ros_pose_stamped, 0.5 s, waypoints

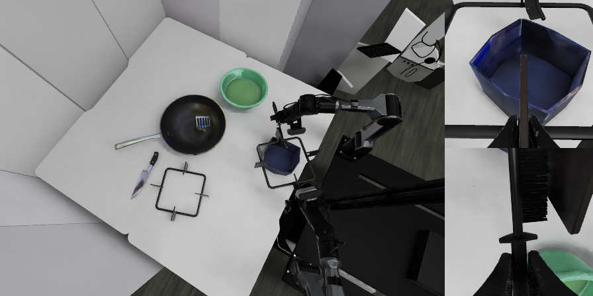R 370 -193 188, 28 -5 -96, 71 69 17, 11. L 182 42 203, 54 -59 -60, -74 -68 1, 4. Camera 375 299 1095, 16 -26 -95, -86 -51 0
right_pose: {position: {x: 0.3704, y: -0.1928, z: 0.1877}, orientation: {x: 0.395, y: 0.908, z: 0.034, w: 0.137}}
right_gripper: {position: 0.0106}
left_pose: {position: {x: 0.1819, y: 0.0422, z: 0.2030}, orientation: {x: 0.819, y: -0.357, z: 0.409, w: 0.185}}
left_gripper: {position: 0.0040}

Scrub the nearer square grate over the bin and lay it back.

right_pose: {position: {x: 0.3954, y: -0.2111, z: 0.2029}, orientation: {x: 0.397, y: 0.904, z: 0.049, w: 0.150}}
right_gripper: {position: 0.0000}
left_pose: {position: {x: 0.1806, y: 0.0393, z: 0.2063}, orientation: {x: 0.812, y: -0.367, z: 0.411, w: 0.191}}
left_gripper: {position: 0.0000}
